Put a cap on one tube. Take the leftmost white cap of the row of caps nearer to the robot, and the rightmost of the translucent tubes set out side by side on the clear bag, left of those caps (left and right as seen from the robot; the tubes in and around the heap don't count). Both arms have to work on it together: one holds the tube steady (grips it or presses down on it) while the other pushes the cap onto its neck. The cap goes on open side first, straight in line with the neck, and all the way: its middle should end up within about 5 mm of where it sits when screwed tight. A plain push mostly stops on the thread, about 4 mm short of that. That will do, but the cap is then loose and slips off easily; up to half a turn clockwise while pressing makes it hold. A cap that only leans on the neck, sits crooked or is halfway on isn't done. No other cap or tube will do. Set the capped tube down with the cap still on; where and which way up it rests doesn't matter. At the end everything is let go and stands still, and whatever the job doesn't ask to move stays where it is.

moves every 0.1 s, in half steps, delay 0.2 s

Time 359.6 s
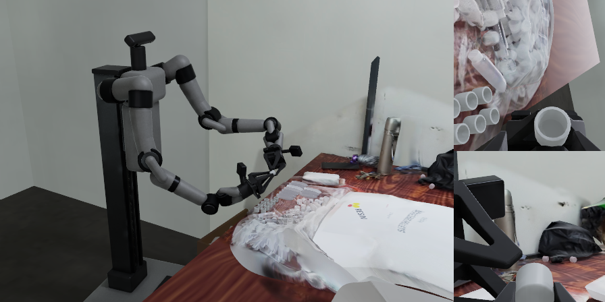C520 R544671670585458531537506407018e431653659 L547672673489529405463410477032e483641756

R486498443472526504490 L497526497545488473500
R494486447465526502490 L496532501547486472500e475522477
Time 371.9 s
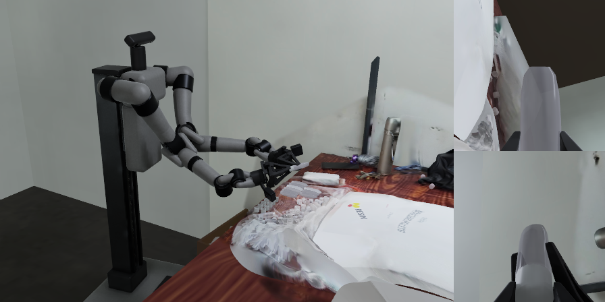C520 R560661657596475508519586547018e449650695 L568659656560494420476404489018e460649724

R498502511 L509494507
R498502511 L509494507
R498502511500496500515 L509494507
R498502511500496500515 L509494507
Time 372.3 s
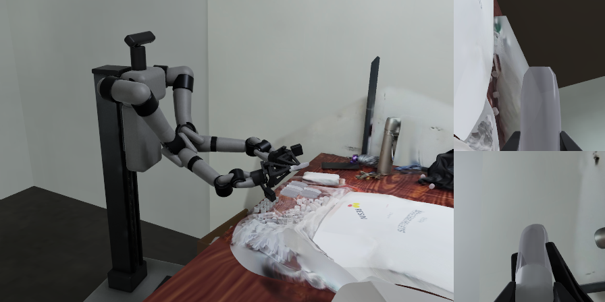C520 R560661657596475508519586547018e449650695 L568659656560494420476404489018e460649724

R500502511500496500513 L509494507
R499502504 L504496505
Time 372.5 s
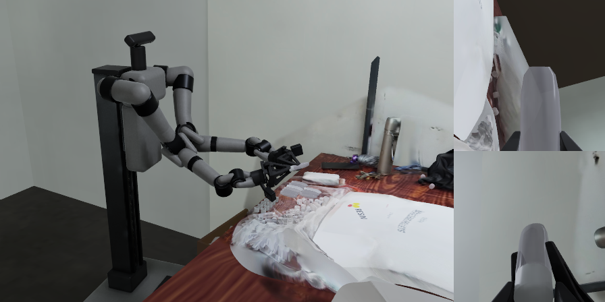C520 R560661657596475509519587547024e449650695 L569659657560494420476404489018e460649724

L504498505
L501500504
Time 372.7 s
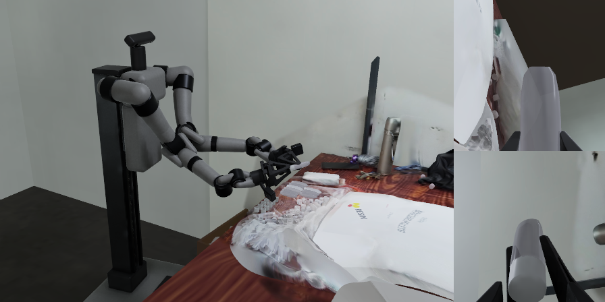C520 R560661658596475509518586547031e448650695 L569659657560494421475404489018e460649724

hold
R475506496487502500500
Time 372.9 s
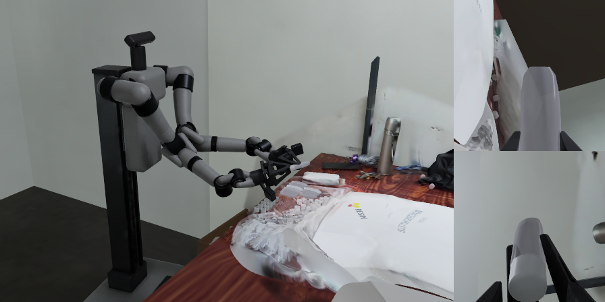C520 R560661658596475510518587547031e448650695 L569659657561494421475404489018e460649724

R452512492473506497500
R446518469447516496500 L498510505515502499490
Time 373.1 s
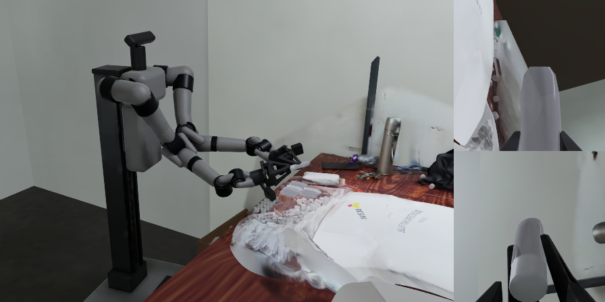C520 R559661658596474510518587546031e448651696 L569659657561494421475404489018e460649724

R453518451428522496500e414560461 L493520509531506497490e510516539
R459506438421524494500e416550445 L485540516554512495490e517520553
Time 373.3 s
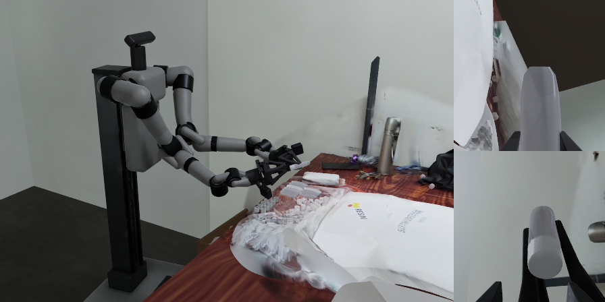C520 R554661657596473511522592533031e443655696 L570658658561494421475404488018e460649725

R462506442419522493500 L484552525564516496490
R470506451431520493500 L486554531570516494490
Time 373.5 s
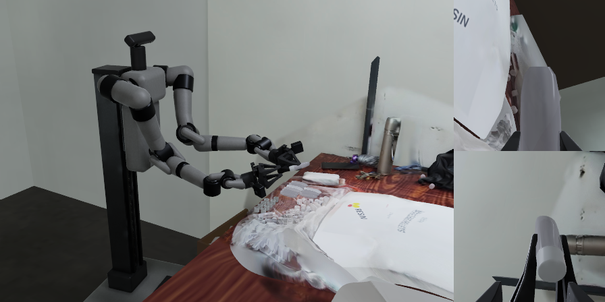C520 R550661653596474511525597507031e435660693 L569661659559504420474406476018e461651728

R473502461443516495500 L481550524570516494490
R482498473461510497500 L482548526572516493490
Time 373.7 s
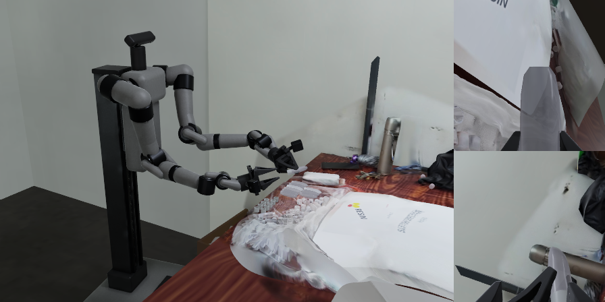C520 R547662647596475510527594479031e428663688 L567666662555522420471414457018e463652733

R487496481473506497500 L485550529572516493490
R495496491486504497500 L487550530570516494490
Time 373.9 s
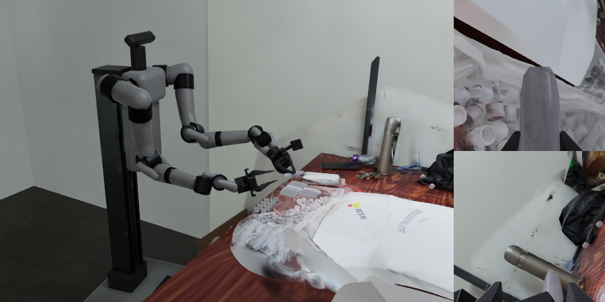C520 R544662643596476510526588461031e425665685 L565671664551540424467428439018e466651736

R499498496495502498500 L485554529569516496490e523478494
L486550531564514496490e515478484
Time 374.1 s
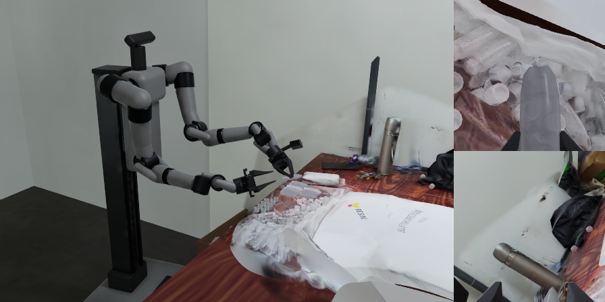C520 R544662642597476510526585455031e423665684 L564675666549556433461445426018e469649737

R499496498 L483542523558512496490
R499496498 L481538511551512499490
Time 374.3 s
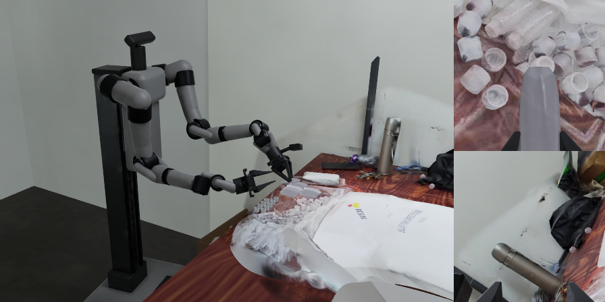C520 R543662642596476510526585454031e423665684 L563681671548570447457467416018e471647737

L489538517548510497490
L495550515531506497490
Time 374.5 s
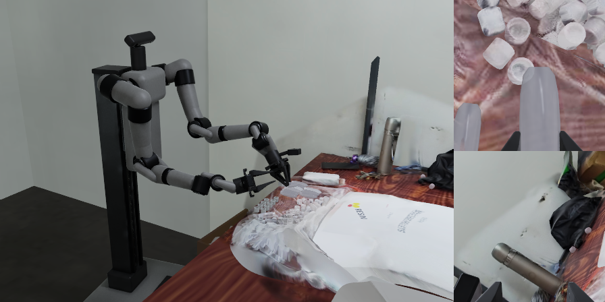C520 R543662642596476510526585454031e423665684 L561686672546579459453483414018e473645736

L494558506516504498490e490498478
L498554507508502499490e483504476
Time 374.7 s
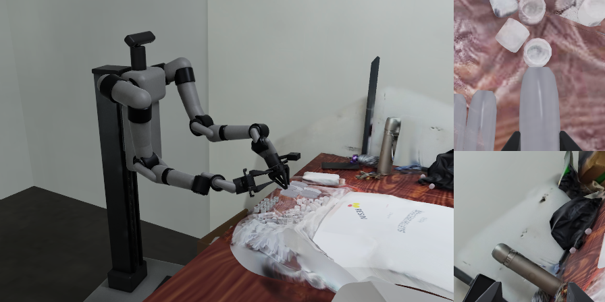C520 R543662642596475510526584453031e423665684 L560690674546583469450495413018e475643735

L490552495
L492536495
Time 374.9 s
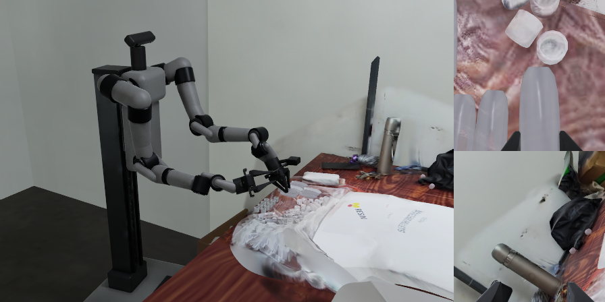C520 R543662642596475510527584453031e423665684 L561694675548584473449501414018e474643734

L496524501
L498512501501500502514
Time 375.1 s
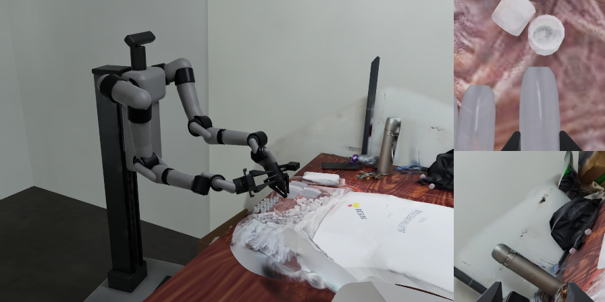C520 R543662642596475510527584453031e423665684 L560699674547584473449501414018e473643733

L498508501501500502508e494500489
L496508501503500501506
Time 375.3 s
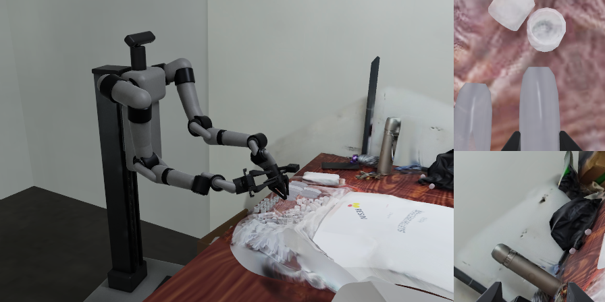C520 R543662642596475510527584453031e423665684 L560700674547584473449501414018e473643733

L493506498
L496504499
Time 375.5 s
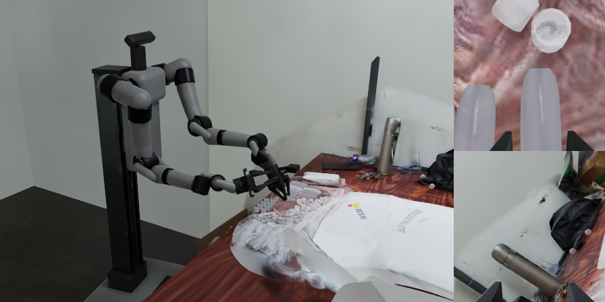C520 R543662642596475510527584453031e423665684 L561700675547584473449501414026e473643732

L496504501
hold
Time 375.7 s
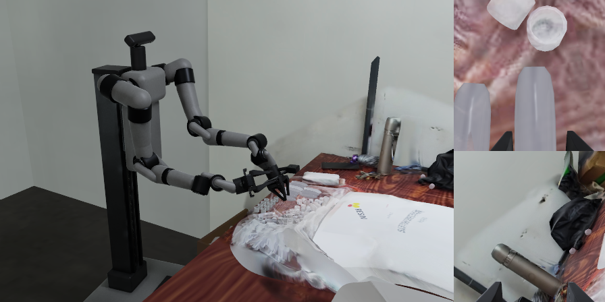C520 R543662642596475510527584453031e423665684 L560701674546584473449501414026e472643731

hold
hold
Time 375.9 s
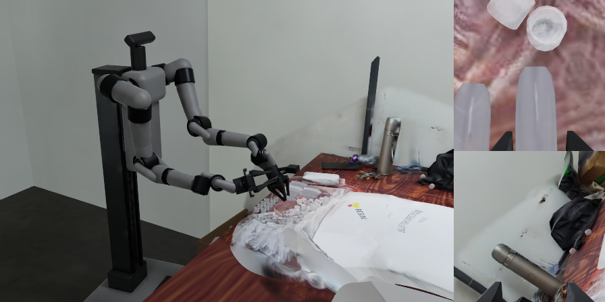C520 R543662642596475510527584453031e423665684 L560701674546584473449501414026e472643731

hold
hold
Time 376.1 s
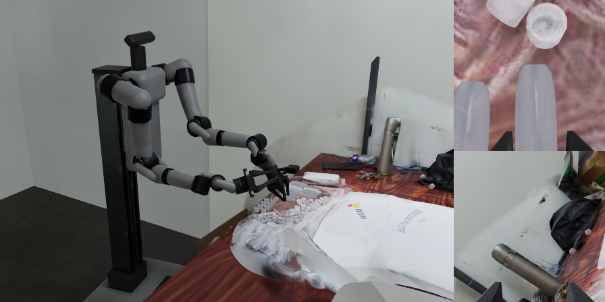C520 R543662642596475510527584453031e423665684 L560701674546584473449501414026e472643731

L495472504
L488444507
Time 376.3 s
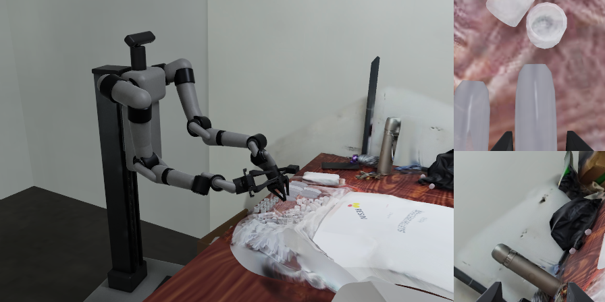C520 R543662642596475510527584453031e423665684 L560701674546585473449501414026e472643731

L470436517
L452446532
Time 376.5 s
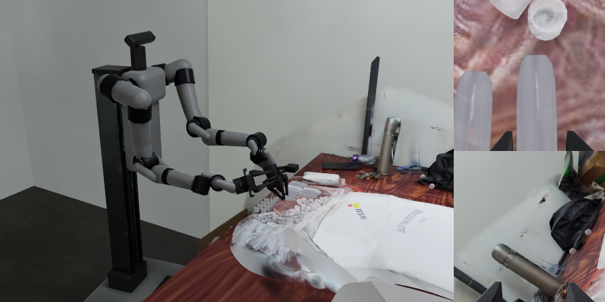C520 R543662642596475510527584453031e423665684 L558698675545585474449500414026e471644731

L453482534
L463502528e466526506
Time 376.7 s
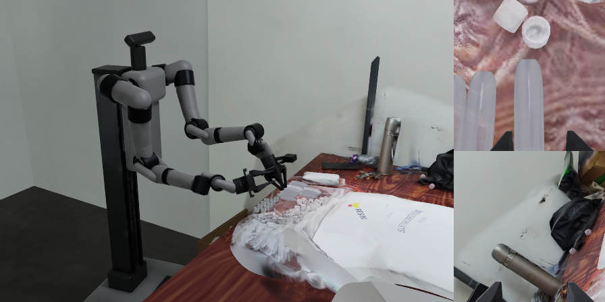C520 R543662642596475510527584453031e423665684 L556688676547584472449500414026e469647733

L481502513e480512499
L496498499
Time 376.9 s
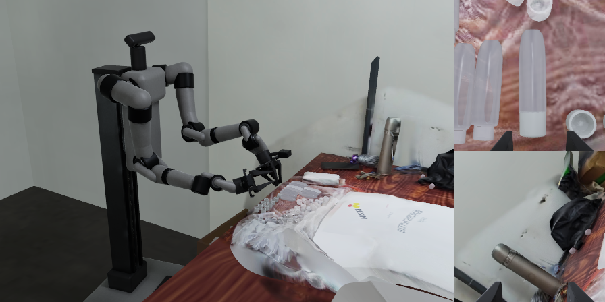C520 R543662642596475510527584453031e423665684 L552687679547584474449501414026e465651735

L497498492
L499496492
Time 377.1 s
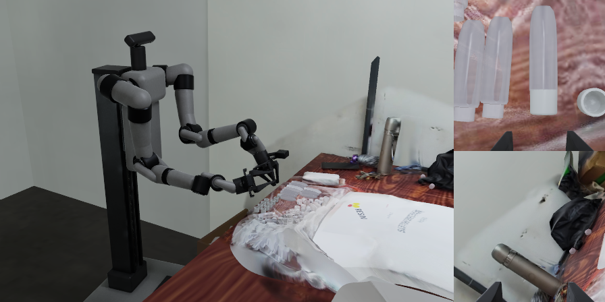C520 R543662642596475510527584453031e423665684 L550688682546585475450502413026e463652735

L500498494
L500498494
L501498496
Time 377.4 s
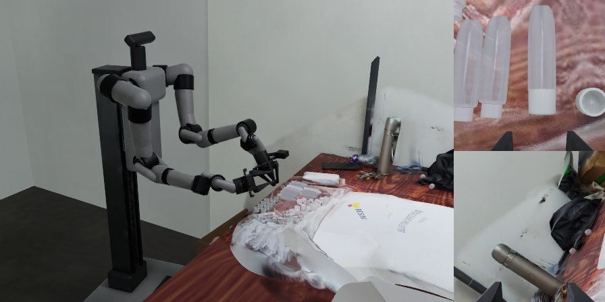C520 R543662642596475510527584453031e423665684 L550688681546585474450501413026e463652735

hold
hold
